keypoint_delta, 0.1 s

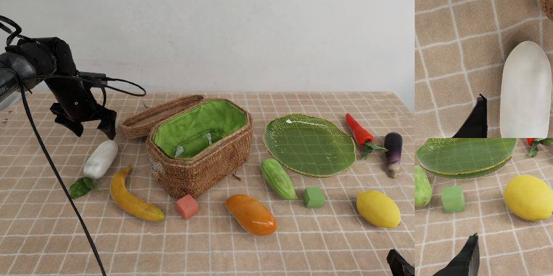R 342 399 157, 7 38 92, 99 7 -10, 99. L -267 411 471, 4 98 21, 98 0 -19, 79. Camera 516, 1 67 74, 100 -1 0

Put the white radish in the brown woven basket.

L502539506495501502504501498
